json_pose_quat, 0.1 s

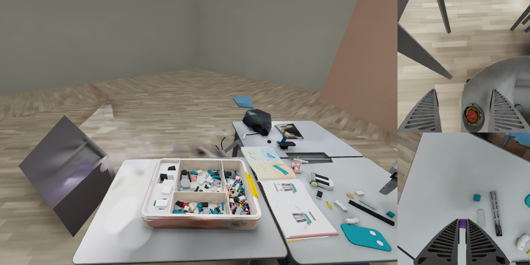R 487 -709 78, 16 -15 -98, -52 83 -21, 15. L 204 265 -207, 35 0 -94, 0 -100 0, 119. Base. Camera 43 24 590, 86 1 -50, 2 -100 0
{"right": {"position": [0.487, -0.709, 0.078], "rotation": [0.056, -0.279, 0.954, -0.093], "gripper": 0.015}, "left": {"position": [0.204, 0.265, -0.207], "rotation": [0.001, 0.984, -0.001, 0.176], "gripper": 0.119}, "base": [0.000, 0.000, 0.000]}

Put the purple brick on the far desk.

{"right": {"position": [0.480, -0.717, 0.047], "rotation": [0.048, -0.280, 0.954, -0.092], "gripper": 0.011}}
